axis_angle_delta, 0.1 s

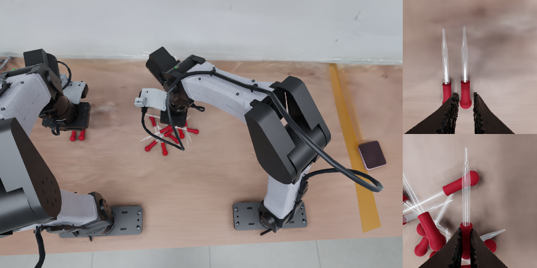R 276 49 32, 0 19 -98, 99 -16 -3, 10. L 252 296 41, 4 1 -100, -3 -100 -1, 18. Camera -5 29 717, 32 -9 -94, -4 -100 9

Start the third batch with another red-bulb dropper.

right position: -0.1 -4.1 3.5; rotation: -0.08 0.13 -0.99 12.6; gripper: 0.2
left position: -0.2 -2.9 2.6; rotation: 0.03 0.06 -1.00 14.5; gripper: 1.9
